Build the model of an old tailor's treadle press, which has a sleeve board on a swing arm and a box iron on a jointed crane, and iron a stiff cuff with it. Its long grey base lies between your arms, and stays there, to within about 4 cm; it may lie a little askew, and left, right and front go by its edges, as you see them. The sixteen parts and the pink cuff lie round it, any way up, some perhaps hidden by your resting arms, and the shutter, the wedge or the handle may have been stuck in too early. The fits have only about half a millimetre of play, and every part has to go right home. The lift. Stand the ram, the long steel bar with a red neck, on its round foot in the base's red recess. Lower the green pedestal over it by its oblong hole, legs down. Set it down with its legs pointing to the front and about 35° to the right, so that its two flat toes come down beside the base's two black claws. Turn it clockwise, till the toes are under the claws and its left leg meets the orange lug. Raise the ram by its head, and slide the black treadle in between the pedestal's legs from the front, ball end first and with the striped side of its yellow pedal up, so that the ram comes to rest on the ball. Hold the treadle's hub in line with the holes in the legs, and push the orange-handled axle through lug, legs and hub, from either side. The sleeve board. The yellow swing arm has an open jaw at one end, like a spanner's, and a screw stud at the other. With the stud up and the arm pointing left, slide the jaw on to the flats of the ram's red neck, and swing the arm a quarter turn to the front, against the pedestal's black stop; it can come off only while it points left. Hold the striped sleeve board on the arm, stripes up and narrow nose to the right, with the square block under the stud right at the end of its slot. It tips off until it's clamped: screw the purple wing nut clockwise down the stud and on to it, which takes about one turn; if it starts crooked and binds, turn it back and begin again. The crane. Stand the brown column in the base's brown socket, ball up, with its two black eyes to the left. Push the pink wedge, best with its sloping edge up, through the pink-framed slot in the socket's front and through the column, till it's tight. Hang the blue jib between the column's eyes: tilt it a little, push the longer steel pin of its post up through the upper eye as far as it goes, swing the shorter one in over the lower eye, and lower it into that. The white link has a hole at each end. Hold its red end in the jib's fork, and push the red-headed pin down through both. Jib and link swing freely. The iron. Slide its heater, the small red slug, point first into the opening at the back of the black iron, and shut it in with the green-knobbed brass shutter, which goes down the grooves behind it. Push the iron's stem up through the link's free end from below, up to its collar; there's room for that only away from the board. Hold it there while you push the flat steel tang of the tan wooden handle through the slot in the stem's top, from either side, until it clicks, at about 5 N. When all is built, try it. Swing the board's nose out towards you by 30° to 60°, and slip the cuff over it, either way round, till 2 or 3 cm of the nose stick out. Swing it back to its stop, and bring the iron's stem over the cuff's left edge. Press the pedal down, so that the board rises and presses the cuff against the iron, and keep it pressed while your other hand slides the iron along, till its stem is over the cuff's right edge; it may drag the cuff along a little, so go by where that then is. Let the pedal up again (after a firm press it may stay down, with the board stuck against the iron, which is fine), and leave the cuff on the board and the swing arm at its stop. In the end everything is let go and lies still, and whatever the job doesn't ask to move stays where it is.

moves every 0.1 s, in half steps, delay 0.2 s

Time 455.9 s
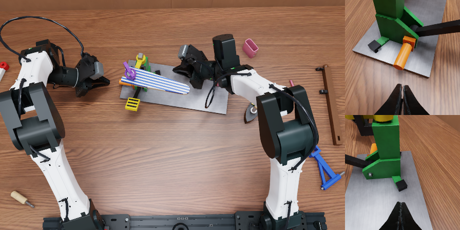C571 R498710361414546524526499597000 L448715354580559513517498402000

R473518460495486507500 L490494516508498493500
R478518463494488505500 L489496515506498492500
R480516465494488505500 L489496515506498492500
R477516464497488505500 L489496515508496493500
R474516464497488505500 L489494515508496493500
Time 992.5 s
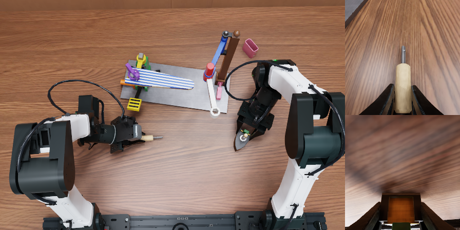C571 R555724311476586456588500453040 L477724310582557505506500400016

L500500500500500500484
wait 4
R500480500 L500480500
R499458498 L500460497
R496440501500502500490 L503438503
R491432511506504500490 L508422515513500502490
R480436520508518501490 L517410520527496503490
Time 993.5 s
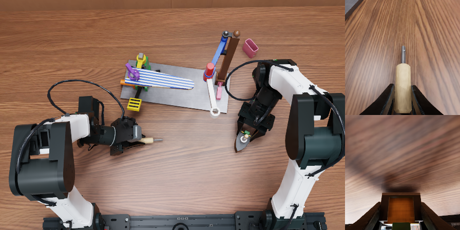C571 R555720309476585453588499453040 L477721307582557502506495400016

R471442515506530500490 L527406519535492504490
R472458514504528502490 L519432510525490505490
R468460512503532503490 L521442497518488505490
R464458510500536503490 L524444495518486508490
R464460510500536503490 L524442497521486508490
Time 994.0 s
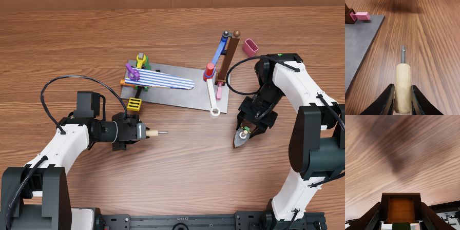C571 R551711310472587459582499442040 L482706308582556514506515401016

R461458507498538504490 L524436500522482507490
R460458506498540504490 L524438500522480507490
R463460506498538504490 L521444500519480507490
R460460506498540504490 L520438504522478507490
R460462503497542505490 L521438506524478509490
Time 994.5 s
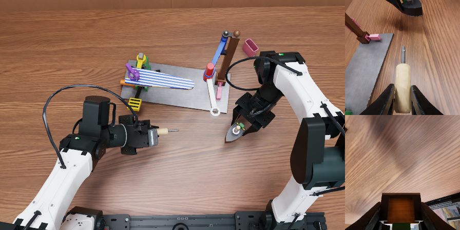C571 R545704312464587467568500426040 L490691306580553527508535407016

R463466500497538505490 L517442507524478509490
R462466499494540505490 L518434511528476508490
R459464499494542505490 L520424517532474506490
R462468499494538505490 L516420521532474504490
R466470498494536505490 L512416526532474504490
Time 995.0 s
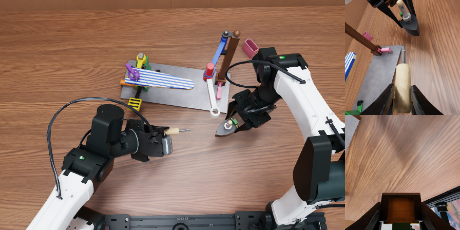C571 R539698312458588477550501413040 L498682302577552537509549413016

R469474498492532507490 L508418527533474501490
R472478498492530507490 L507420526531476499490
R475480498494526505490 L501424526528476499490
R482486497494518505490 L495434525523478499490
R483488496495512504490 L495438525520480496490
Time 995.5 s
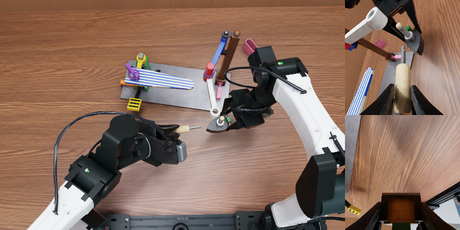C571 R534693313454588485533501406040 L503674302573548549511562422016

R483492499497508505490 L496440522519482494490
R482492497498506504490 L497438518519484494490
R482490497498506504490 L497434518517486493490
R482490497498506504490 L497434518517486493490
R483490499498504504490 L499436517517486493490
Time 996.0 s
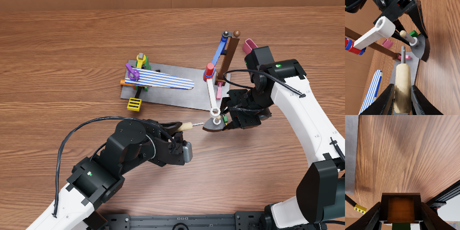C571 R532692312454588486528500404040 L504671303570547554512566426016

R486492499 L498440515516486494490
R490492501 L493446517513486494490
R491492502 L490450519512488492490
R493492501 L490456516510488494490
R493492501 L492456515509488492490
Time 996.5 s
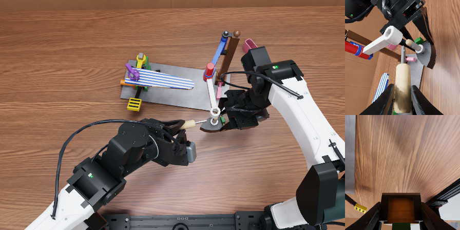C571 R531692312454588486527499404040 L506668303569545556513569429016

R493492501 L490456516509488492490
R491492502 L492456515509490492490
R493492501 L492456515509490492490
R494492502 L492456515509490492490
R494492502 L492456515509490492490
R494492502 L492456515509490492490
R494492502 L492456515509490492490
R494492502 L492464512508490493490
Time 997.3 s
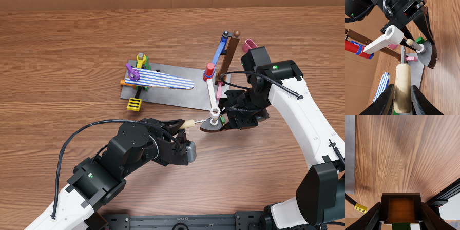C571 R531692312454588486527499404040 L506667303569544557514570429016

R494492502 L492478509505492496490
R495494504 L494488505503496497490
R497494503 L495492504
R498494504 L497492503
R498496504 L497494503
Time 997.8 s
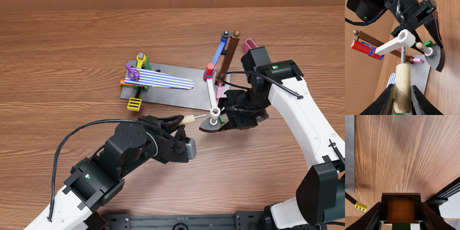C571 R530692312452587486526499404040 L505663304569541560517571431016

R498496504 L495494504
R498496504 L495494504
R498496504 L495494504
R498496504 L497494505
R498496504 L497494505
R498496504 L497494503
R498496504 L497494503
R500496503 L497494503
R500496503 L498496501
L497496503
L497496503
L500498503
L500496503
R498494501 L500498503
R497488500501502502490 L500498503
R497484500 L497498503
R496482498500502503490 L497498503
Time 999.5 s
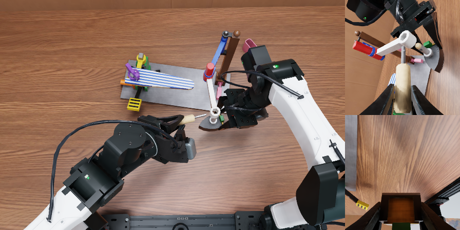C571 R530691313452587487526500404040 L505663304569541560517571432016

R497486500
R499492498
R500496497
R500498497
hold
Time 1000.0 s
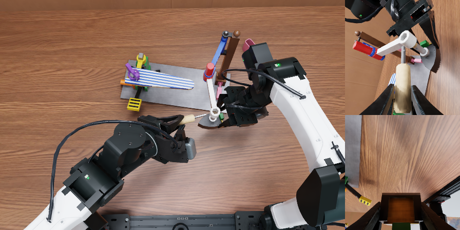C571 R529688313451586488525501403040 L505662304569540560518571432016

hold
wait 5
R500496497
R500494497
R500492500
R498490501
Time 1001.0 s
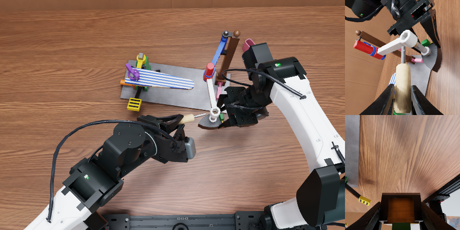C571 R529688312451586487525500403040 L505662304569540560518571432016

R500486500
R500482500
R500486500
R498492501
hold
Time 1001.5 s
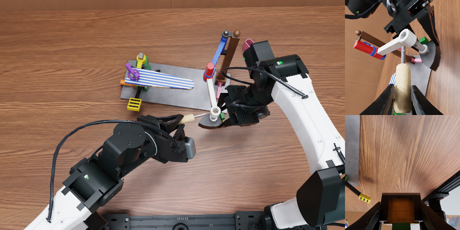C571 R529685313451586487525500403040 L505662304569540560518571432016

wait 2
R500506500
R500512500
R500512500
R500518497
R500524497
R502524493
R504530489493500498490
R502532490494500500490
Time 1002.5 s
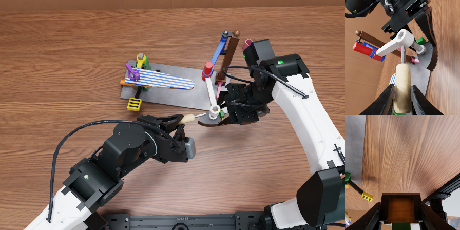C571 R529685314450586489525502403040 L505662304569540560518571432016

R502532490
R504528489493500498490
R504522489493500498490
R502520490
R502520490
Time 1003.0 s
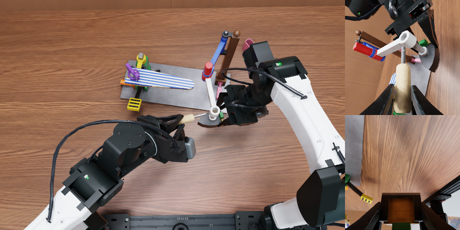C571 R529687314450586489525502403040 L505662304569540560518571432016

R503520492
R505520490
R502520490
R502520490
R504520489
R504520489
R503520492
R502520490
R502520490
R504520489
R505520490
R505520490
R503520492
R502520490
R502520490
R503520492
R505520490
R505520490
R502520490
R502520490
R503520492
R502514493496496498490
R500506494496494498490
R500506497496494498490
R500508500497494500490
R500512503
R501514502
R501514502
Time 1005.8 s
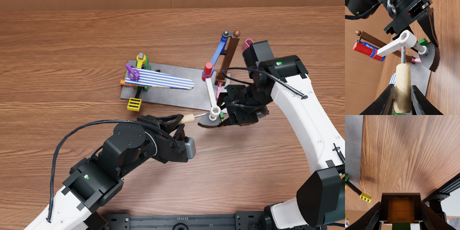C571 R529686313450586488526502403040 L505662304569540560518571432016

R501514502
R500514503
R500514503
R500514503
R500512503
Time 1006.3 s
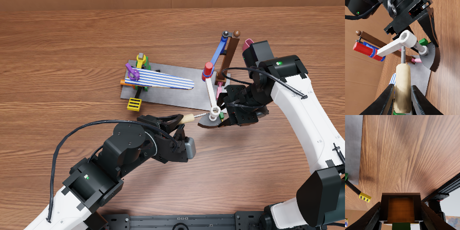C571 R529686313450586488527502404040 L505662304569540560518571432016

R501512502
R501512502
R501512502
R501512502
R501514502
R501510502
R501508502
R501506502
R501506502
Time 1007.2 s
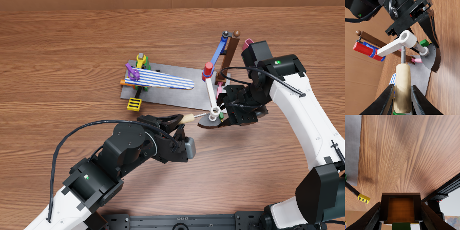C571 R529687313450586487528501404040 L505662304569540560518571432016

R501506502
R501506502
R501504502
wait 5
R503498500500498500490
hold
hold
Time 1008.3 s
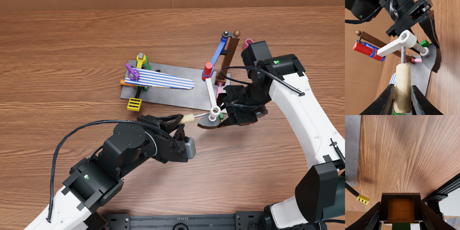C571 R529688313451586486528500404040 L505662304569540560518571432016

hold
hold
R501498502
R501496502
R501492502
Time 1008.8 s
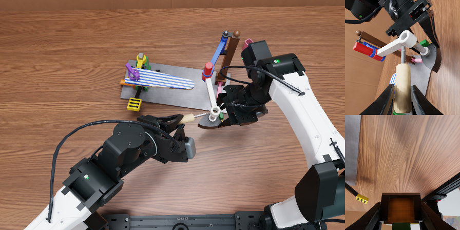C571 R529687313451586485529500404040 L505662304569540561518571432016

R501492502
R501488502
R501486502
R501488502
R501494502
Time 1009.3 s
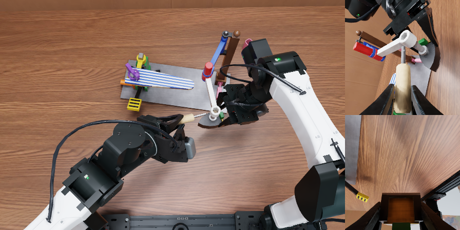C571 R529685313451586485530500404040 L505662304569540561518571432016

hold
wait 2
R503494500500498500490
R504488502
R503488503
R502488506
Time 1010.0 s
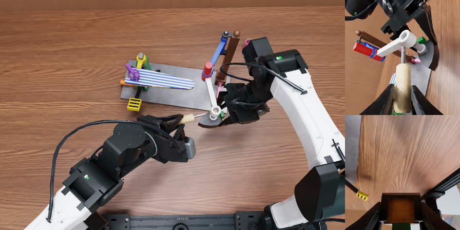C571 R529683313451586484530500405040 L505662304569540561518571432016

R503486503
R503486503
R503490503
R503496503
R501498502
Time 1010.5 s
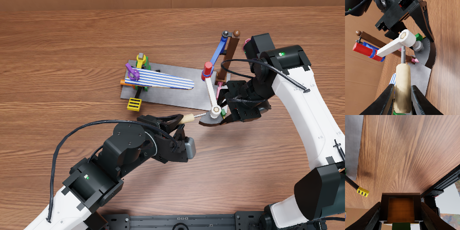C571 R529681313451586484531500405040 L505662304569540561518571432016

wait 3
R503494503500498500490
R504490505498496501490
R504488507
R502488506
R500486503
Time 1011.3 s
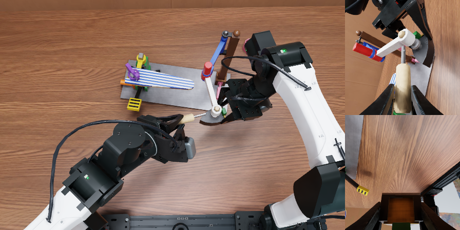C571 R529679314451586483532499405040 L505662304569540561518571432016

R501486502
R501492502
hold
hold
hold
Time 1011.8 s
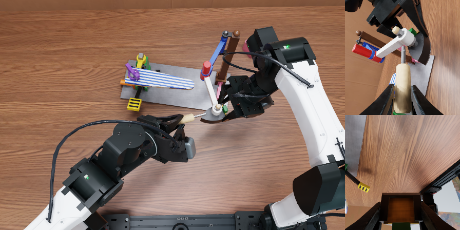C571 R530677314451586483533500405040 L505662304569540561518571432016

L507500502500496500490
L514500504500494500490
L515500505499492498490
L518504505497492500490
L518502505497492500490
L518502505497492500490
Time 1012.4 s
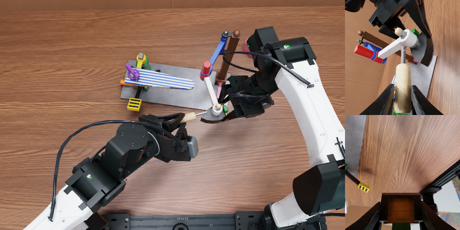C571 R530677314451585483533500405040 L506662305567540563520572434016

L512502505497494500490
L507502502
L507502499
L509502498
L509502498
